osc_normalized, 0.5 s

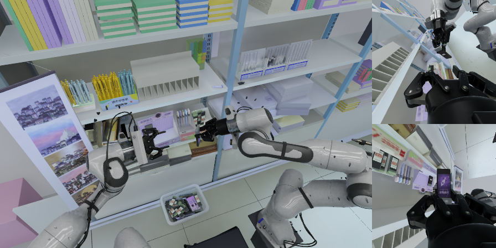R 364 -49 209, 51 67 -54, -80 60 0, 44. L 363 119 235, 20 -95 -23, -68 4 -74, 65. Camera -306 287 1011, 66 -27 -70, -38 -93 0

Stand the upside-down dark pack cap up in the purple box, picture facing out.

[0.317, 0.234, -0.216, 0.005, -0.033, -0.563, 0.90, 0.124, 0.343, -0.054, 0.297, -0.486, 0.059, -0.45]
